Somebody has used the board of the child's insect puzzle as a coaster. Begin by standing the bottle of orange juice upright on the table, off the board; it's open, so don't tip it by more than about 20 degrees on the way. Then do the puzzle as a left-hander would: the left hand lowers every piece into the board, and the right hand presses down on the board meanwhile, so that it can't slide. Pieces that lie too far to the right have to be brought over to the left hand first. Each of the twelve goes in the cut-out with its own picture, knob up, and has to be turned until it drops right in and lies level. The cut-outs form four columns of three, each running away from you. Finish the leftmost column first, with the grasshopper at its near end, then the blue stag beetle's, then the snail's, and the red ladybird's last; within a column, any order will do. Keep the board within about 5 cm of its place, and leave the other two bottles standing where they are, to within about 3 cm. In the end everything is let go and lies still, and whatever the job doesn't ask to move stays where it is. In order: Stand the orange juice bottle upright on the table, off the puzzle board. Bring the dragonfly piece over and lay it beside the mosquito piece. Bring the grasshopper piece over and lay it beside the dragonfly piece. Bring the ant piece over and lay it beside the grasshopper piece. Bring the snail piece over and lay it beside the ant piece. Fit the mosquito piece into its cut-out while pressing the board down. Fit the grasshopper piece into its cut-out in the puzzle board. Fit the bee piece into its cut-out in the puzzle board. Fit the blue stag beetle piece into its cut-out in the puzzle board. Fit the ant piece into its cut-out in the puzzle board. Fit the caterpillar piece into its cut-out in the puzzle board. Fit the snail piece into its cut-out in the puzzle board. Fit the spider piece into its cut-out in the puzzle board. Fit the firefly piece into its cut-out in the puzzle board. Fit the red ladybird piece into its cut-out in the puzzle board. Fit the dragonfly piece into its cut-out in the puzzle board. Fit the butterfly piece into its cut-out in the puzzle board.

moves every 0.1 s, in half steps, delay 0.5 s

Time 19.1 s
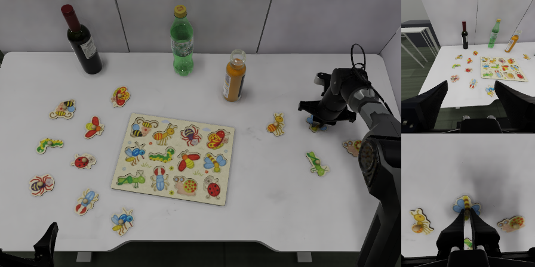C564 R584715359503600505596499472011 L422658281503555584600502495099

R496468499
R496478499
R496482499
R496482499
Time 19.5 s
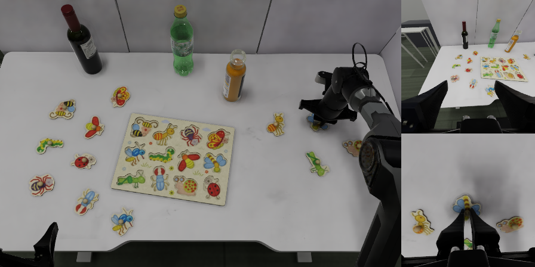C564 R585714360503600505596499471011 L422658281503555584600502495099

R496482499
R497484500
R499490501
R499496501
